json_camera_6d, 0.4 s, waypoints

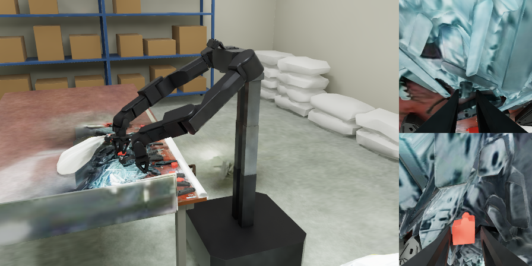R -428 98 1913, -6 96 27, -81 -20 55, 39. L -276 186 1760, 12 86 50, -29 -45 84, 22. Base. Camera 796, 0 -94 -34
{"right": {"position": [-0.428, 0.098, 1.913], "rotation": [-0.582, 0.189, -0.791, -0.811, -0.201, 0.549], "gripper": 0.039}, "left": {"position": [-0.276, 0.186, 1.760], "rotation": [-0.949, 0.251, -0.192, -0.291, -0.453, 0.843], "gripper": 0.022}, "base": [0.000, 0.000, 0.000]}

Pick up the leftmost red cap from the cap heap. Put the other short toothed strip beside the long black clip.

{"right": {"position": [-0.426, 0.102, 1.916], "rotation": [-0.575, 0.189, -0.796, -0.816, -0.200, 0.542], "gripper": 0.040}, "left": {"position": [-0.274, 0.188, 1.761], "rotation": [-0.946, 0.254, -0.202, -0.300, -0.449, 0.842], "gripper": 0.023}, "base": [0.000, 0.000, 0.002]}
